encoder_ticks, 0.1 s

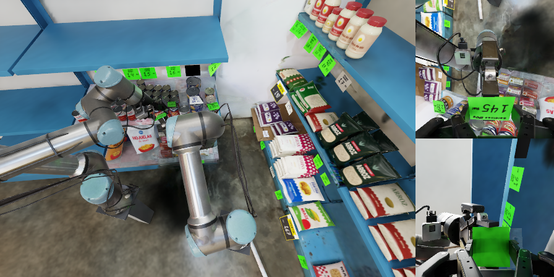R joints 118 -30 100 -311 -70 -103, 373 144 798, 24 52 82, 89 23 -40, 58. L joints 49 -119 126 -122 -91 -69, 377 151 807, 31 -28 -91, -40 82 -40, 66. Camera -109 -200 1453, 53 13 -84, 24 -97 0
3385,1703,3182,-1486,1255,879,58,2609,692,3481,661,1014,1267,66

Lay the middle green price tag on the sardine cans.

3385,1703,3182,-1487,1256,879,48,2609,692,3481,662,1014,1267,58
